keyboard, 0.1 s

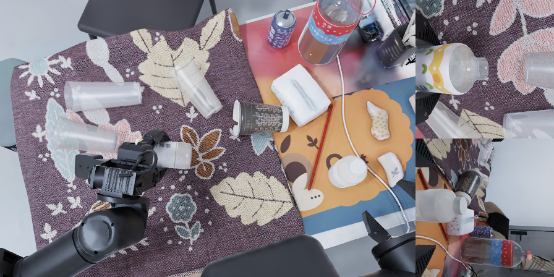R 392 919 106, -62 18 76, 77 0 63, 108. L -108 924 197, 28 90 33, 10 -37 92, 63. Camera 1030, 0 97 25, 100 0 0

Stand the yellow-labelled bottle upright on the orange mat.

R> x1 L> d23 r2 w1 i3 e5 j2 x6
